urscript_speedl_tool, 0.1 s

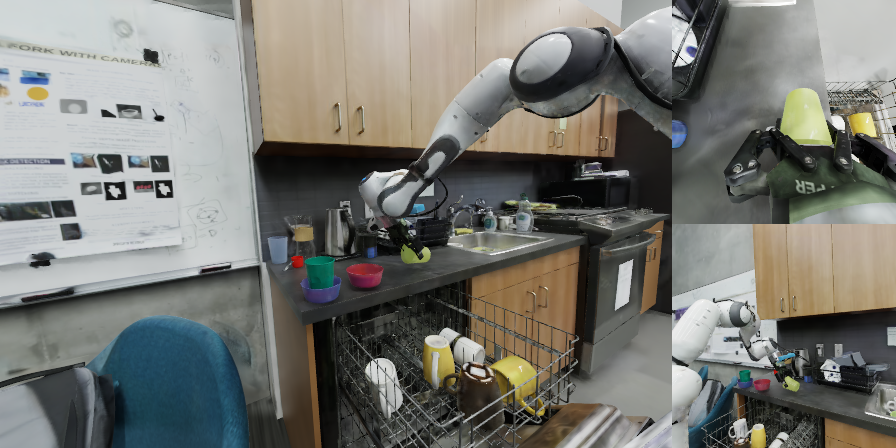R 276 228 849, 51 83 22, 37 2 -93, 73. Camera 292, -1 11 99, 100 6 0

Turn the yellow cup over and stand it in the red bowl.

speedl(in_tool([-0.033, 0.008, -0.137, -0.02, -0.87, 0.00]), a=5)
rq_move(160)
